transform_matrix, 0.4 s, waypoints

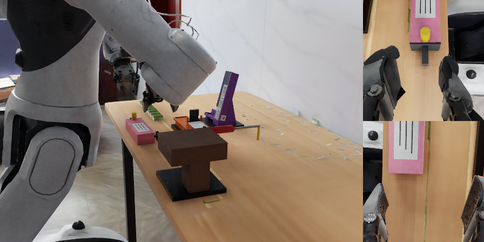R 240 35 120, -2 60 -80, 100 4 1, 84. L 206 283 124, 1 -86 -51, -100 -1 -1, 39. Camera -75 -1043 442, 33 89 -31, 94 -34 0
right matrix: -0.039 0.999 -0.020 0.240 0.796 0.043 0.603 0.035 0.603 0.008 -0.797 0.120; gripper: 0.084
left matrix: 0.000 -1.000 0.014 0.206 -0.509 -0.012 -0.861 0.283 0.861 -0.007 -0.509 0.124; gripper: 0.039

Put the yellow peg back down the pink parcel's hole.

right matrix: -0.045 0.999 -0.026 0.241 0.790 0.052 0.611 0.029 0.611 0.007 -0.791 0.132
left matrix: 0.000 -1.000 0.014 0.207 -0.509 -0.012 -0.861 0.292 0.861 -0.008 -0.509 0.131; gripper: 0.040
